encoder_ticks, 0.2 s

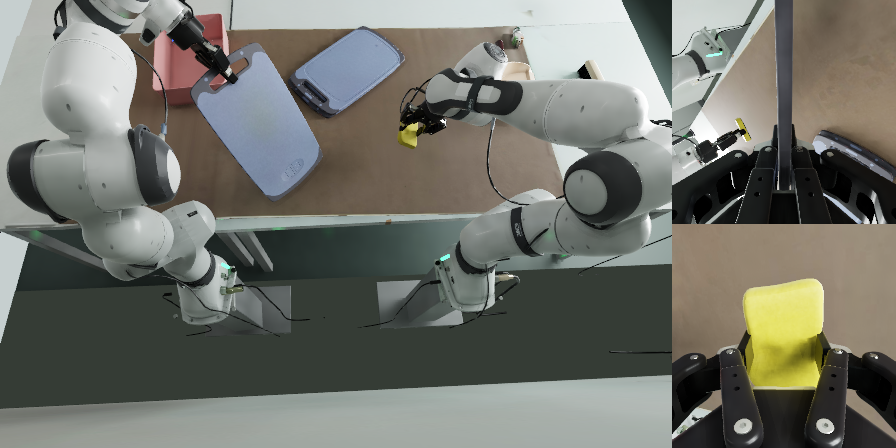R joints 25 -25 -11 -158 26 141 8, 371 -242 104, 6 39 -92, -18 -90 -40, 51. L joints 26 -20 -26 -118 -41 79 -133, 394 250 322, -27 -57 -78, 55 57 -61, 8. Camera -289 23 1041, 36 -2 -93, -4 -100 1
2334,1763,1925,247,2348,3649,2136,51,2346,1821,1755,710,1576,2943,533,8

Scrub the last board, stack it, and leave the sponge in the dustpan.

2320,1764,1922,250,2321,3644,2120,11,2306,1912,1721,931,1728,2854,696,0
